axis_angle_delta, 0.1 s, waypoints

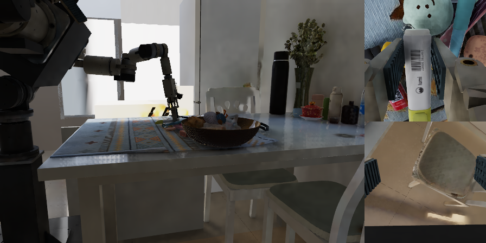R 212 -486 338, 56 -1 -83, 46 -83 32, 76. L 482 98 41, 17 -7 -98, -40 -92 0, 22. Camera 273 -960 214, 22 96 -17, 98 -22 0

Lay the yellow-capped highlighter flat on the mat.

left position: 0.0 -0.1 2.6; rotation: -0.77 0.14 0.62 0.7; gripper: 1.3
